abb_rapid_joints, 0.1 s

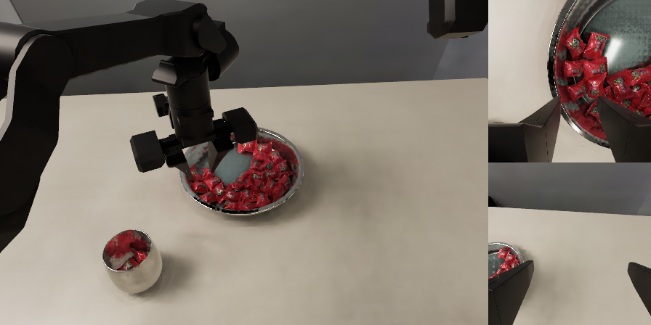R joints -1 70 77 -46 -1 0, 351 -286 309, 78 0 -63, -1 -100 -1, 86. L joints -30 130 116 -75 -1 -47, 385 58 77, 2 2 -100, 29 -96 -1, 33. Camera 0 16 464, 71 -6 -70, -11 -99 -3
T_ROB_R: MoveAbsJ [-1.5,69.6,76.6,-46.0,-1.2,-0.1], vmax, fine, tool0;
T_ROB_R: g_MoveTo 86.0;
T_ROB_L: MoveAbsJ [-30.2,130.4,115.7,-74.6,-1.4,-47.3], vmax, fine, tool0;
T_ROB_L: g_MoveTo 33.1;

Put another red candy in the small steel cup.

T_ROB_L: MoveAbsJ [-31.0,138.4,125.7,-76.3,-1.7,-47.3], vmax, fine, tool0;
